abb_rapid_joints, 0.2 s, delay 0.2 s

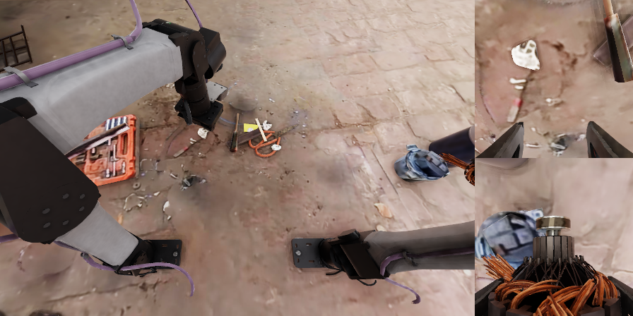R joints -66 112 103 -75 -4 10, 175 -605 158, 10 -6 -99, -96 -26 -9, 73. L joints -27 110 93 -70 -3 1, 341 91 128, 8 2 -100, -45 -89 -5, 45. Camera 60 -1 554, 38 0 -92, -1 -100 0
T_ROB_R: MoveAbsJ [-65.8,112.4,103.4,-75.4,-4.3,9.8], vmax, fine, tool0;
T_ROB_R: g_MoveTo 73.4;
T_ROB_L: MoveAbsJ [-26.7,109.6,93.0,-69.7,-2.8,0.7], vmax, fine, tool0;
T_ROB_L: g_MoveTo 44.9;

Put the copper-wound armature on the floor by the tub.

T_ROB_R: MoveAbsJ [-72.9,126.4,122.2,-79.9,-7.3,5.2], vmax, fine, tool0;
T_ROB_R: g_MoveTo 32.0;
T_ROB_L: MoveAbsJ [-30.3,116.7,99.7,-71.7,-1.8,-13.1], vmax, fine, tool0;
T_ROB_L: g_MoveTo 44.5;
